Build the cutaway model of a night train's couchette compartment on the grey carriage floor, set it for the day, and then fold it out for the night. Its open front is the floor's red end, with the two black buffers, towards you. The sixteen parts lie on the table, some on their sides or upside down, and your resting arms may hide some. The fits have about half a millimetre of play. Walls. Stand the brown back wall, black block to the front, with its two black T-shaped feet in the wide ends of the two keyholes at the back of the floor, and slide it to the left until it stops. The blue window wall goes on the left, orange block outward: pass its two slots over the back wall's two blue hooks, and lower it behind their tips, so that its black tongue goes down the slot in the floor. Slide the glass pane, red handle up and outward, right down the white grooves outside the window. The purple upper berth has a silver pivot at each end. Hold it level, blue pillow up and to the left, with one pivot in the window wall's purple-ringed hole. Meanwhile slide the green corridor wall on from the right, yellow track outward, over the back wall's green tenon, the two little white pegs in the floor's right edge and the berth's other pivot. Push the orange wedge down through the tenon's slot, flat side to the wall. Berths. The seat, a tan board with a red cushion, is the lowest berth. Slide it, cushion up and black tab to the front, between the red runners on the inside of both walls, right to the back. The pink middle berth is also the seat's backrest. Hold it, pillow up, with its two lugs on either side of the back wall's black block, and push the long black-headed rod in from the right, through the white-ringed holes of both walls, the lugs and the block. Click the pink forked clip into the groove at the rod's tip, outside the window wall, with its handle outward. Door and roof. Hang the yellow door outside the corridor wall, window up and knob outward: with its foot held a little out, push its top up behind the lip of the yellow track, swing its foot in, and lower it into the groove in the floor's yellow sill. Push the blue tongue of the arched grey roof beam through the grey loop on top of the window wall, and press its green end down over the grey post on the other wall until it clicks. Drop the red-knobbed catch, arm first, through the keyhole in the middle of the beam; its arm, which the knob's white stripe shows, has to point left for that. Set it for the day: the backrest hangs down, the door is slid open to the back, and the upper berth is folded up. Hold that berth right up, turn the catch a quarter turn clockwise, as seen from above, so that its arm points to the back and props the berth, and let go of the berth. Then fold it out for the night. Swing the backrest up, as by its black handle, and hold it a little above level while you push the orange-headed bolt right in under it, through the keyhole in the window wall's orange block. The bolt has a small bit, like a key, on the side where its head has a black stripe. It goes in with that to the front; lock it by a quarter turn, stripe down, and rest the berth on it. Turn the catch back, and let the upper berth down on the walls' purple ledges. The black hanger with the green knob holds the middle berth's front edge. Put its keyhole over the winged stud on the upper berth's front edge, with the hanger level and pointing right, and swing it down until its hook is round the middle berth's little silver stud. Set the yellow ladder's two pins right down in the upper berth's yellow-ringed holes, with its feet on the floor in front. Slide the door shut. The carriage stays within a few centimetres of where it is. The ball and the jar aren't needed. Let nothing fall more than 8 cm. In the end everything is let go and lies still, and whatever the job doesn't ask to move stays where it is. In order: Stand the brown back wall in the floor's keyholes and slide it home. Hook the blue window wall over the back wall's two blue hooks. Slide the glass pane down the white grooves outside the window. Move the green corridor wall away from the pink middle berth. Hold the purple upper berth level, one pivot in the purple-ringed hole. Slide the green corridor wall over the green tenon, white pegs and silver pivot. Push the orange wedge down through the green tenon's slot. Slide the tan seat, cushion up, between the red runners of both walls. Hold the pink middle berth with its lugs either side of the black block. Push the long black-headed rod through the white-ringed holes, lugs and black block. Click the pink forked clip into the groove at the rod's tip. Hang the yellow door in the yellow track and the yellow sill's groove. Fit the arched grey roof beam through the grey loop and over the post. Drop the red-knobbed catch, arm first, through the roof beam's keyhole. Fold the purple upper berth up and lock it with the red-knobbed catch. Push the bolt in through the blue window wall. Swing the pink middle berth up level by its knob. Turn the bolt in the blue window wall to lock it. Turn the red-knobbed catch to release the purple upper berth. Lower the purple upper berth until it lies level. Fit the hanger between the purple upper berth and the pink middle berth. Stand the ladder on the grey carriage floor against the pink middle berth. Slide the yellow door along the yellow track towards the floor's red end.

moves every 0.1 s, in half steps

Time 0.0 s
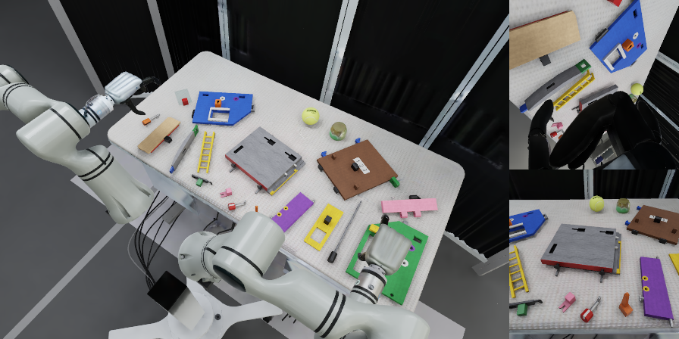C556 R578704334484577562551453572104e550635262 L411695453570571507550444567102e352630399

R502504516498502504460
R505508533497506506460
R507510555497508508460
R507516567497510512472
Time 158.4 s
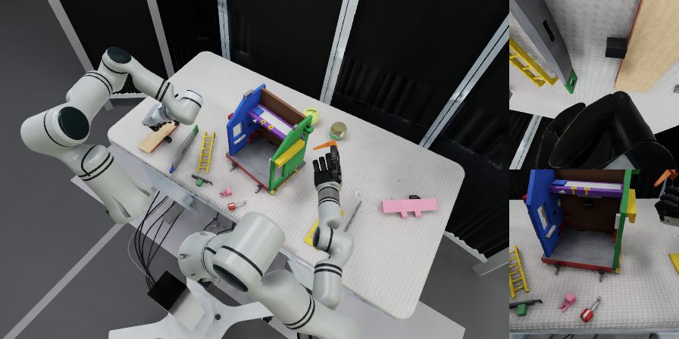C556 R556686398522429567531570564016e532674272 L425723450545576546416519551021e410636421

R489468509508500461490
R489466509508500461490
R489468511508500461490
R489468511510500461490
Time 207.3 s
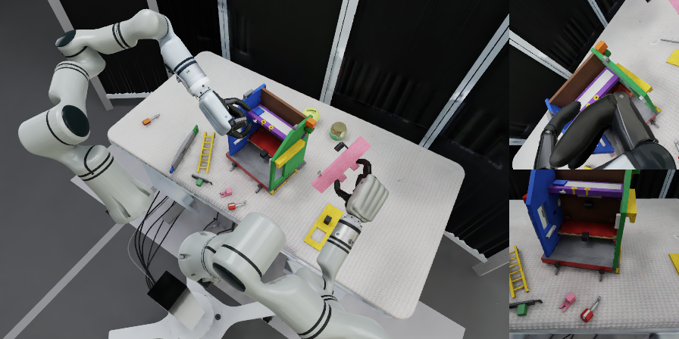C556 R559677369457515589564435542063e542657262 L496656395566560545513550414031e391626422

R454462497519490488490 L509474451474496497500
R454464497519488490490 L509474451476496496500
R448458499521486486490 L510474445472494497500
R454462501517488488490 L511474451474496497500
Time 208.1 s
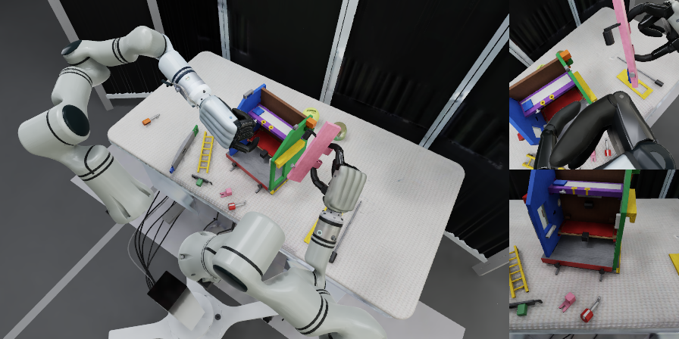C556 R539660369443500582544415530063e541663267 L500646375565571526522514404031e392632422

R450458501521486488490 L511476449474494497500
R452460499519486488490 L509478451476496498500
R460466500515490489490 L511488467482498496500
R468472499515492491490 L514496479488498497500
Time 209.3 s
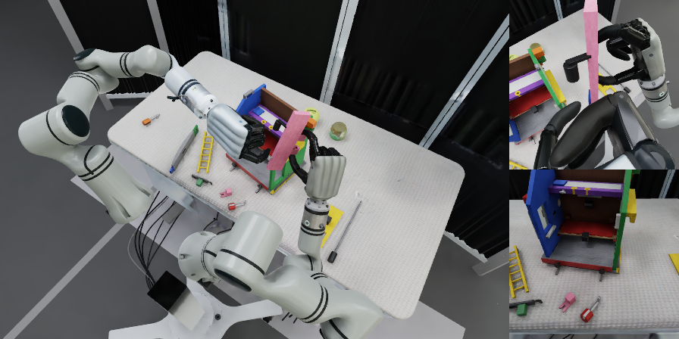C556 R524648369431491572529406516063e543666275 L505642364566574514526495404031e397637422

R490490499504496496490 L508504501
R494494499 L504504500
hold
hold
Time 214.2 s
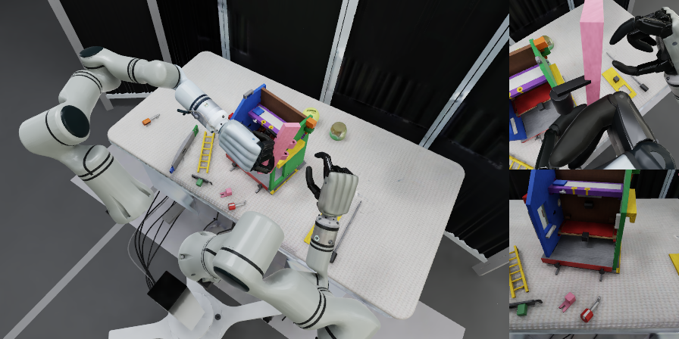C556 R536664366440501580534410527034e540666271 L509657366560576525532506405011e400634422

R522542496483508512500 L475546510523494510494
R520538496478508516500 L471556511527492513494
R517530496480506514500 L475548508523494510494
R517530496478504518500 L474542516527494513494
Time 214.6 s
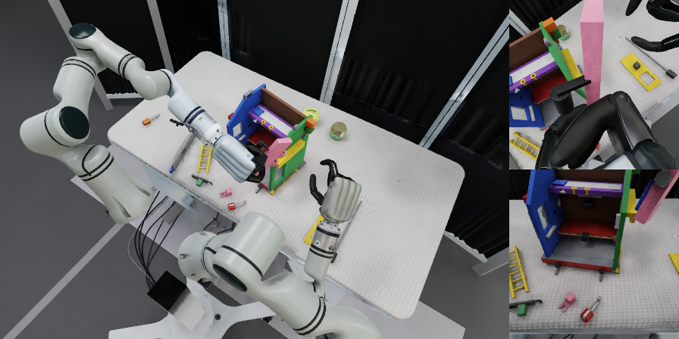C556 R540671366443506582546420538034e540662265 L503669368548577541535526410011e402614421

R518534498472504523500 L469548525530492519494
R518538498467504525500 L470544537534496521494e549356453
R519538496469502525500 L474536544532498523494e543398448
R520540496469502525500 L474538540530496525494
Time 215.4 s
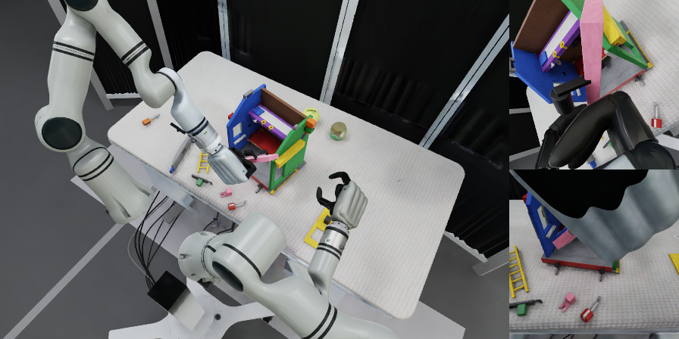C556 R547687364442522579571465562034e545643258 L491686383520566572519570431011e420583404

R518534498469504527500 L477534530523512528494e520528516
R518534498467504525500 L477530526521514528494e522538522
R518536498469502525500 L479530526521518528494
R520534498469502527500 L479530526521518530494
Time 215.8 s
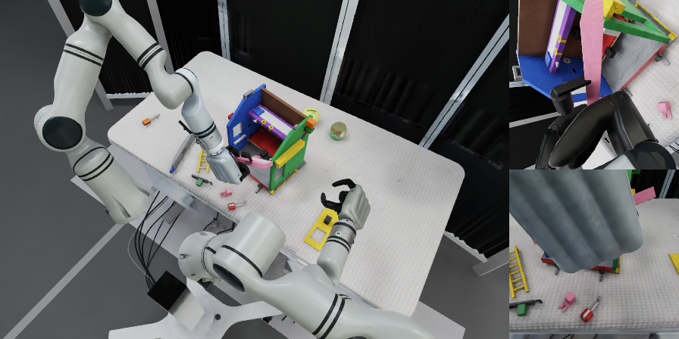C556 R551693364440527575576490565034e549632261 L487692389516558579499581441011e425587406

R518534500469504525500 L478530524519516530494
R518532500469504525500 L478530522519518530494
R518532500469504527500 L478530524519516530494
R518530500469504525500 L479532526519514526494
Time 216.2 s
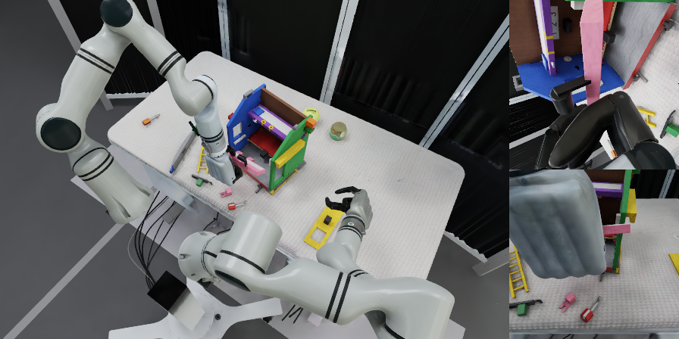C556 R554701363436532570577519561034e553619269 L483697394515550585475585454011e434591404

R518528500474502521500 L485530525518512520494
R512520501482502514500 L492520515513510513494
R510514501487502511500 L501514512508506505494
R508514499487502511500 L505514513506502501494
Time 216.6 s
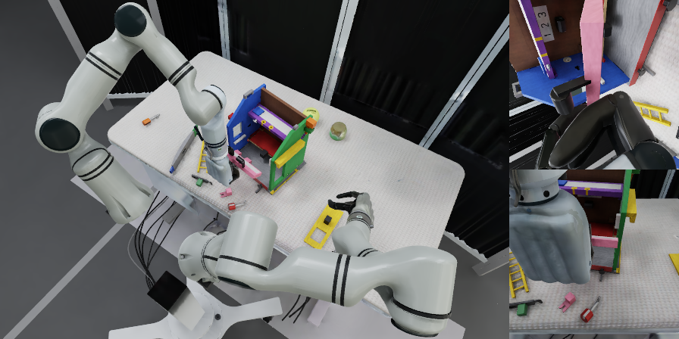C556 R556705363433534566574535557034e555612277 L481701398516544588467587463011e440594401

R510512499487502511500 L507514513506500499494
R508510501489502509500 L507512507504502498494
R508508503491502507500 L505510507504502498494
R506508501493500505500 L507510507
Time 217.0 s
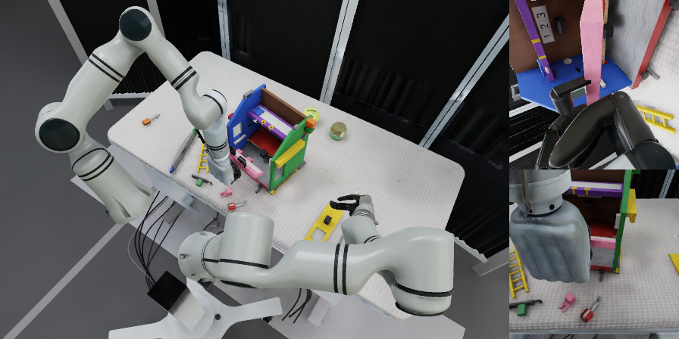C556 R558707363431534564572545553034e555608283 L483704400517541590467588466011e442595400

R506508501493500505500 L507510507504500498494
R506508499493502505500 L507510507
R506504501 L506506503
R504500500
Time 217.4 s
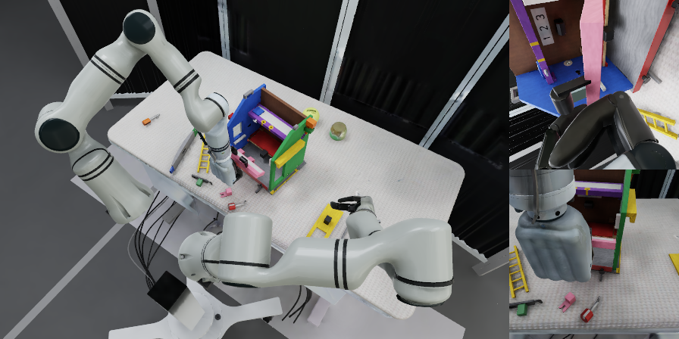C556 R558709363431534564571548551034e555607284 L484705401517539590468589468011e443596400

hold
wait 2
L504500502502500496494
L507502507
L511502509504502496494
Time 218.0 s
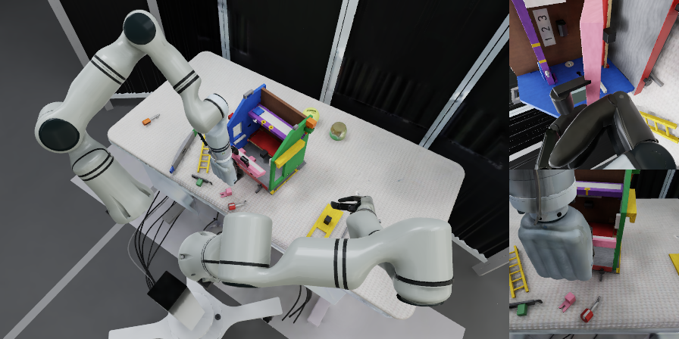C556 R558708363431535564571548551034e555607285 L485705402518537591469590469011e443596399

L513502511504500496494
L509502507502500496494
L507500507502500496494
L507500507
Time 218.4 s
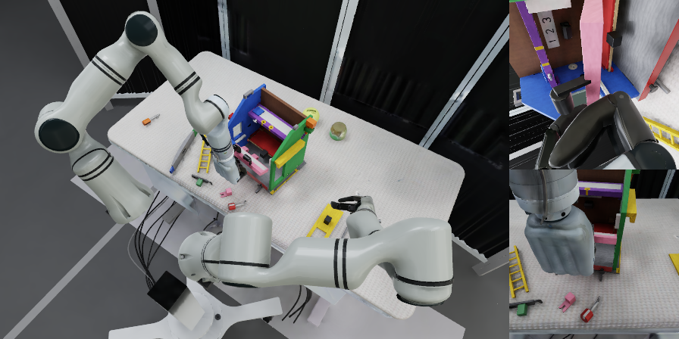C556 R558708363431535564571548551034e555607285 L487705403519535592472591471011e444596399

L506502505502500498494
L506502505504500496494
L506502505
L504502504
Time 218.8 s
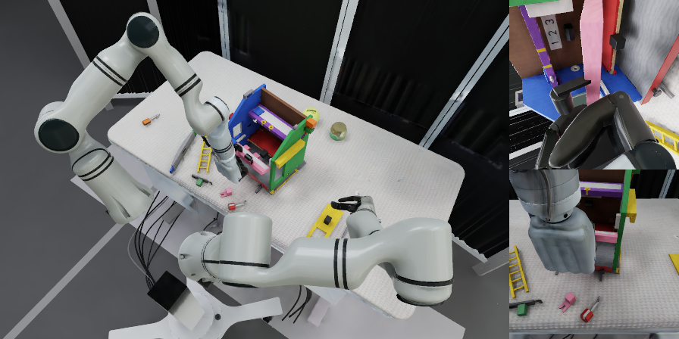C556 R558708363431535564571548551034e555607285 L488705404520533592473592473011e444596398

L505502507502500498494
L507502509504498496494
L511502509505500494494
L513502509505502494494
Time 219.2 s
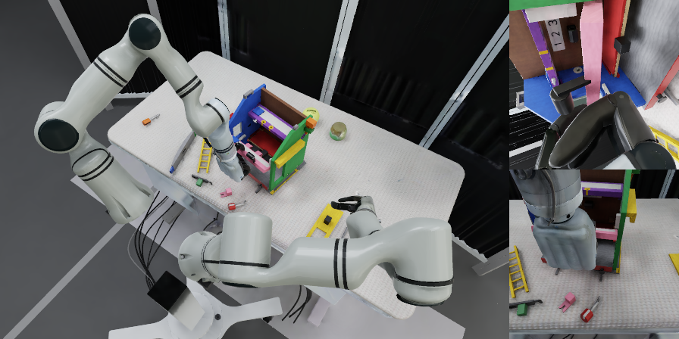C556 R559708363431535564571548551034e555607285 L490706406520530593476594475011e445597397

L509502509
L507502507502500498494
L509502509504498496494
L509502509504500496494
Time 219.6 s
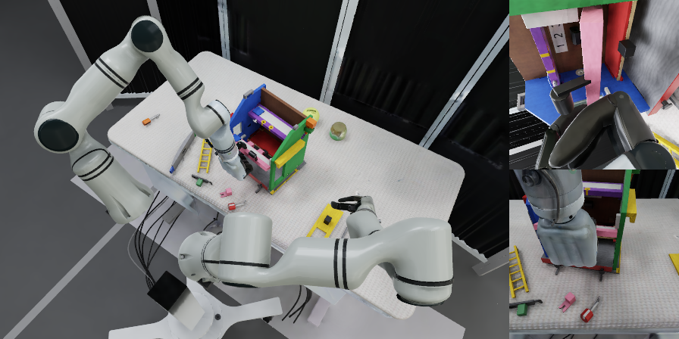C556 R559708363431535564571548551034e555607285 L491706408521527594478595478011e446597397

L509502509504502496494
L509502511505500494494
L509502507
L510502505502502498494
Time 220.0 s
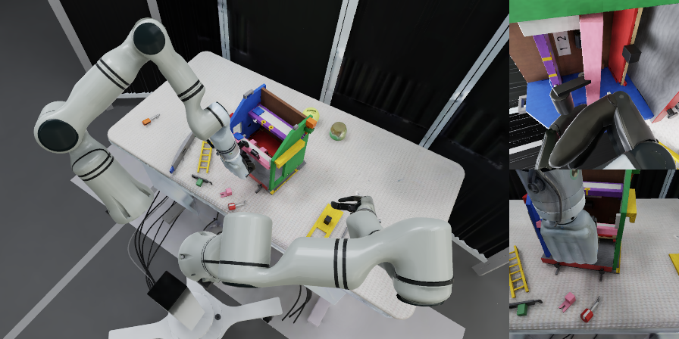C556 R559708363431535564571548551034e555607285 L493706410522524595480596480011e447598396

L511502509504500496494
L509502509504500496494
L509502509504500496494e502510504
L511502509505500494494e501510506
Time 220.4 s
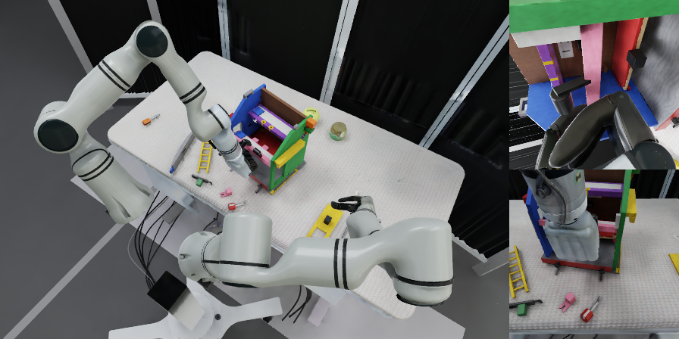C556 R559708363431535564571548551034e555607285 L495707412522520595483597483011e448599396

L509502507
L509502507502502496494
L509502511504500496494
L507502509
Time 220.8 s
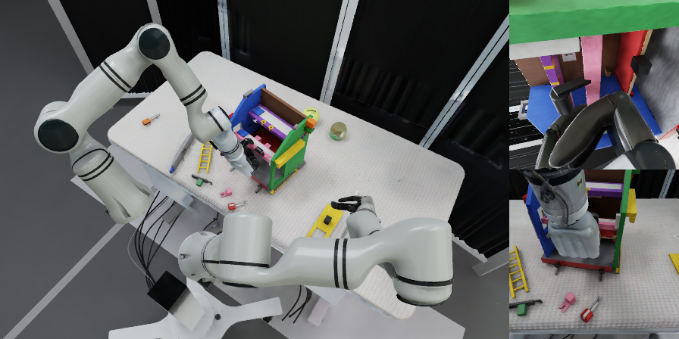C556 R559708363431535564571548551034e555607285 L497707414523518596486598485011e449600396

L509502509504500496494
L511502511505500494494
L509502507
L509502507504500496494
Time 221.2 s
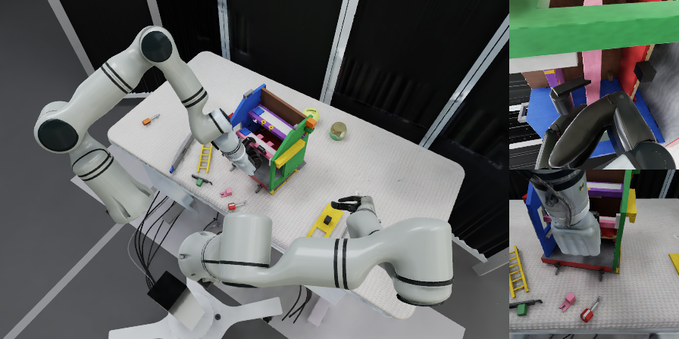C556 R559708363431535564571548551034e555607285 L499707416523514596488599488011e449601395

L509502511504500496494
L509502509504502496494
L509502509
L509504509504500496494
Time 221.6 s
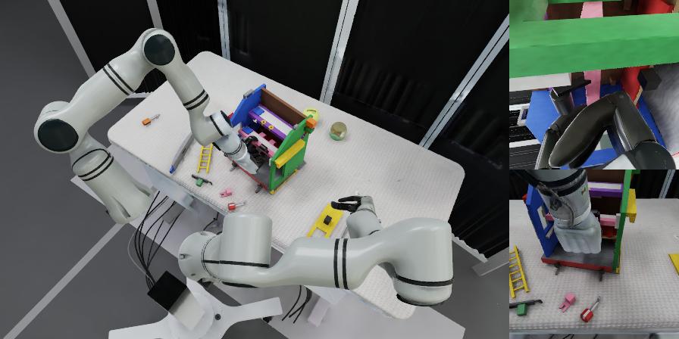C556 R559708363431535564571548551034e555607285 L501708418523511597492599491011e450603395

L509502509
L509502509504502496494
L509500511505500494494
L507502509
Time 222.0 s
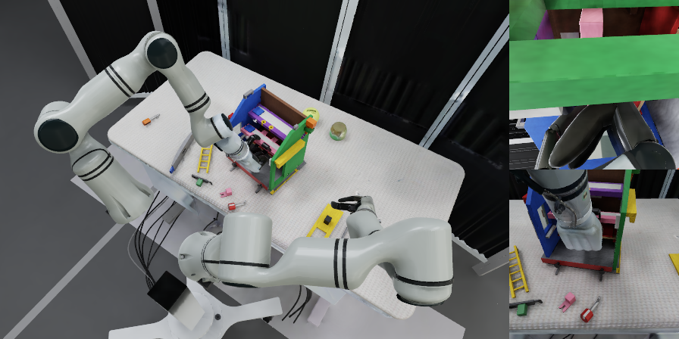C556 R559708363431535564571548551034e555607285 L503708419524508597494600493011e451604395

L507504509504500498494
L509502511504500496494
L507502509504500496494
L507502509
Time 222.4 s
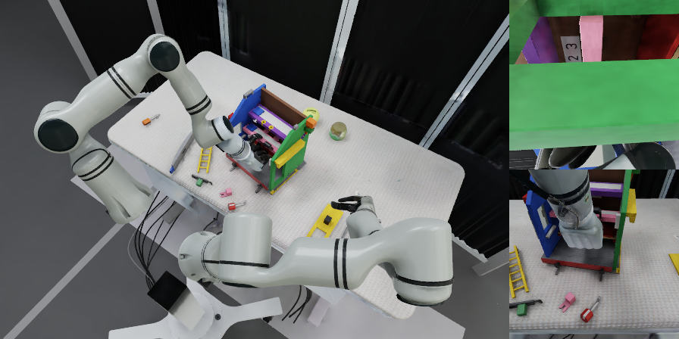C556 R559708363431535564571548551034e555607285 L504708421524505597496600496011e452606395

L507502509504500498494
L505502509
L503502506502500498494e497512510
L503502506502500496494e497512510
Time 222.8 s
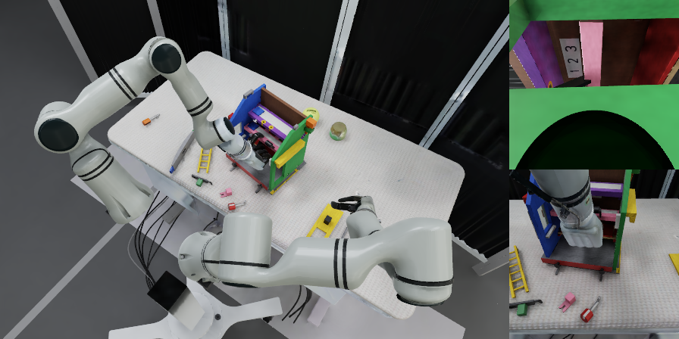C556 R559708363431535564571548551034e555607285 L506709423524503597498600498011e452608395

L506502505
L508502505502500498494
L509502509504500496494
L509502509504500496494
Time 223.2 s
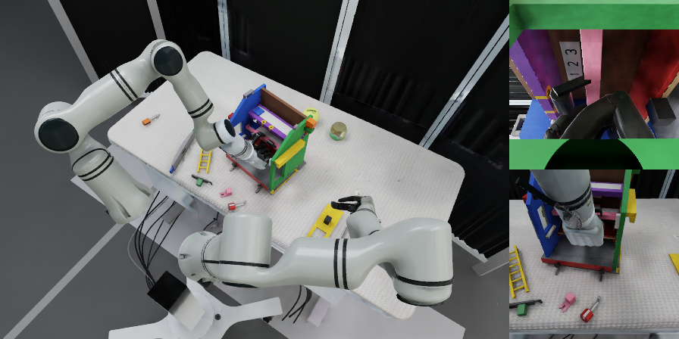C556 R559708363431535564571548551034e555607285 L507709424524500597500600500011e453610395

L509502509504500496494
L509500509
L507502509504502498494
L504502504
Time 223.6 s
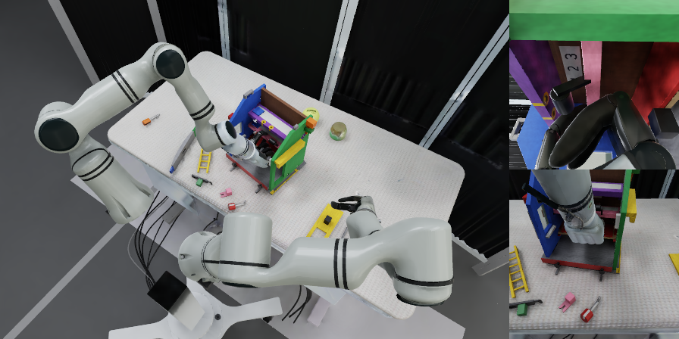C556 R559708363431535564571548551034e555607285 L509709426524497597502600502011e453611395

hold
hold
hold
R500502500496504498500
R500502500494510497500
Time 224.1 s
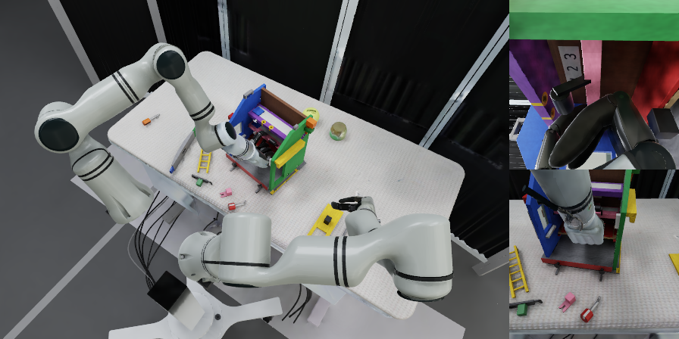C556 R559709363433536565573548549034e555606287 L509709426524497597502600503011e453612395

R498500502490518495500
R500502500487526491500
R500502502483532490500
R500504502483534490500
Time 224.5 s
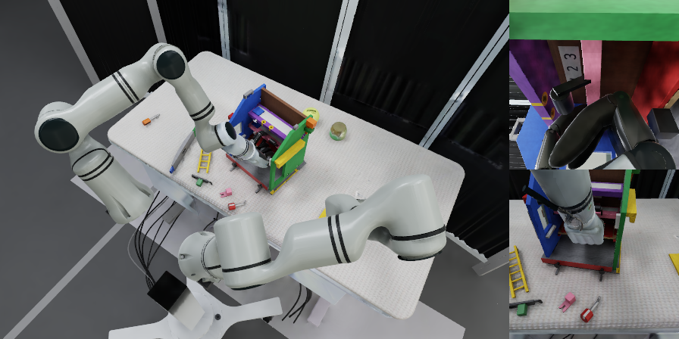C556 R559709363449546573584547528034e554602300 L509709426524497597502600503011e453612395

R498504502483532490500
R498506500481532490500
R496506496481534488500
R495508493483534488500
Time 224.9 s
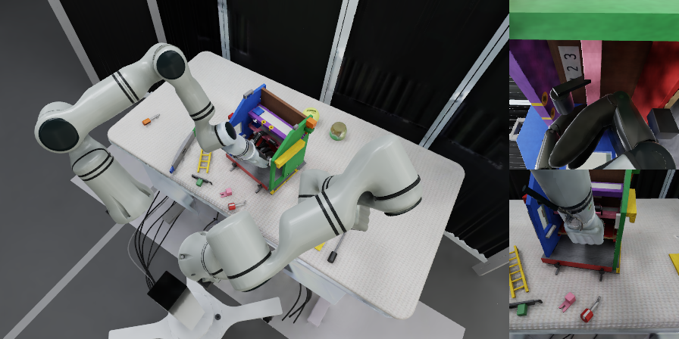C556 R560710362472559576591542500034e550604318 L509709426524497597502600503011e453612395

R494516475487532485500
R492524459488530481500
R488532442488526481500
R488532439490524479500
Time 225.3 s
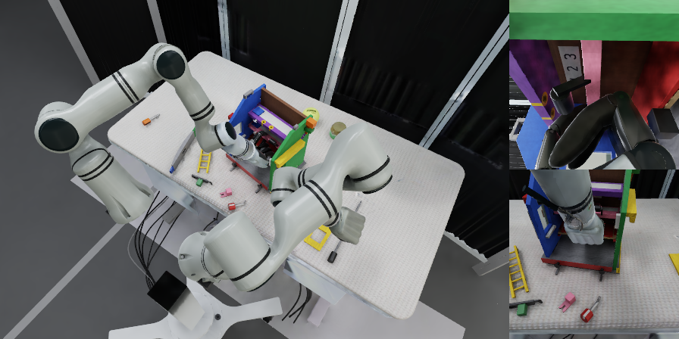C556 R559715354499565576593529476034e546614332 L509709426524497597502600503011e453612395

R491526451491514485500
R491526451492514483500
R494530443494522479500
R489528451491516485500
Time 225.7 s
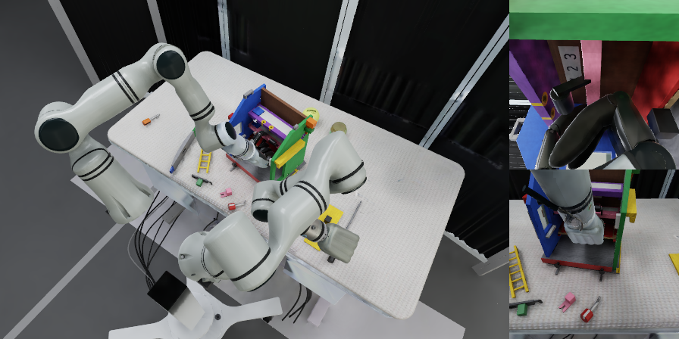C556 R557720343517567572591516463034e541630340 L509709426524497597502600503011e453612395

R491526453491516487500
R495524453493518485500
R491526453493516487500
R495516469497510492500
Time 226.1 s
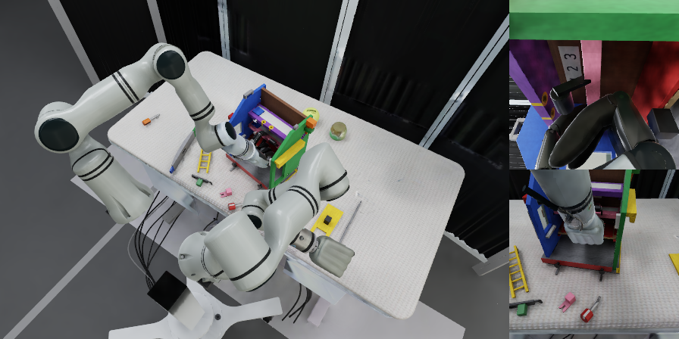C556 R556725335532567567587506452034e537642342 L509709426524497597502600503011e453612395

R496518478497506494500
R500520484497506494500
R498522484496506496500
R499516486498506496500
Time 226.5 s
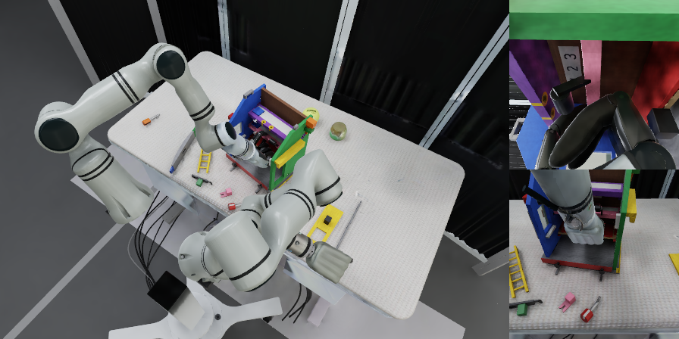C556 R556728332537566565585502448034e535646342 L509709426524497597502600503011e453612395

R499514488498504496500
R499510492
R498510496e489504507
R500512498e491504507
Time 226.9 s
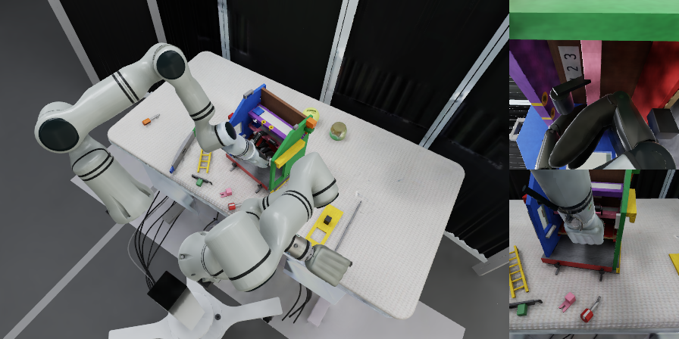C556 R557730331540566564585500447034e533649342 L509709426524497597502600503011e453612395

R500514500498502500500
R500512500
R498506500
R496504498
